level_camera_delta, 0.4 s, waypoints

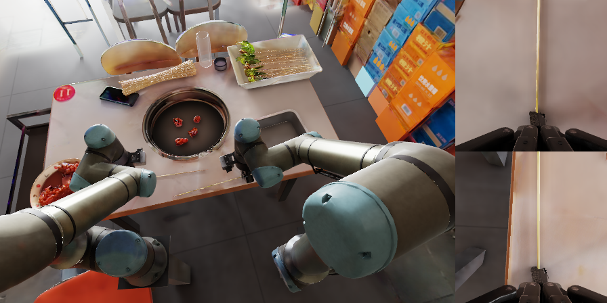R 45 928 408, 0 100 0, -28 0 96, 1. L -380 930 398, 0 100 0, 14 0 -99, 1. Camera 943, -2 88 48, 100 2 0

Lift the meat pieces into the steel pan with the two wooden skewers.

R525387548504516470499 L468421555500506514499
